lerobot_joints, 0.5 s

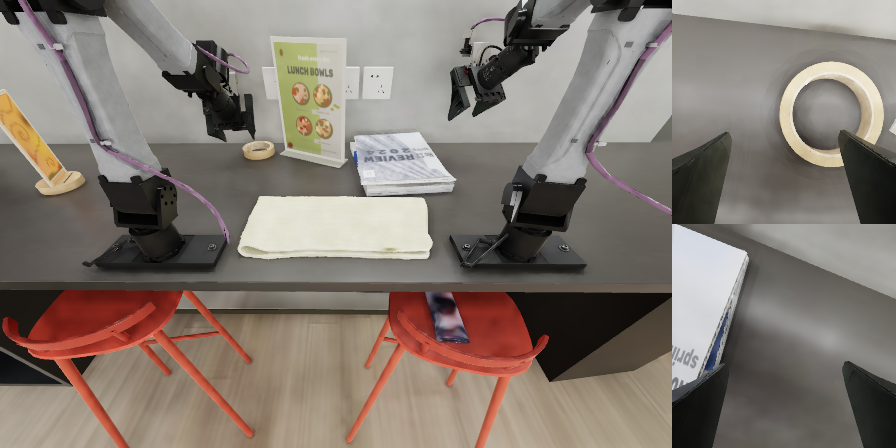R joints -11 94 69 -26 -24 -26, 414 -346 134, 66 29 -70, 40 -92 0, 87. L joints -5 95 50 4 -7 -10, 422 300 68, 76 6 -64, 12 -99 5, 81. Camera -328 2 343, 77 1 -64, 1 -100 0
{"right_j1.pos": -11.0, "right_j2.pos": 93.7, "right_j3.pos": 69.1, "right_j4.pos": -25.6, "right_j5.pos": -24.0, "right_j6.pos": -26.0, "right_grip.pos": 100, "left_j1.pos": -4.6, "left_j2.pos": 94.6, "left_j3.pos": 50.5, "left_j4.pos": 4.0, "left_j5.pos": -7.0, "left_j6.pos": -9.6, "left_grip.pos": 93}

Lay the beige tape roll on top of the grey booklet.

{"right_j1.pos": -11.0, "right_j2.pos": 93.7, "right_j3.pos": 69.1, "right_j4.pos": -25.6, "right_j5.pos": -24.0, "right_j6.pos": -26.0, "right_grip.pos": 100, "left_j1.pos": -4.5, "left_j2.pos": 99.2, "left_j3.pos": 54.8, "left_j4.pos": 4.0, "left_j5.pos": -3.6, "left_j6.pos": -4.5, "left_grip.pos": 92}
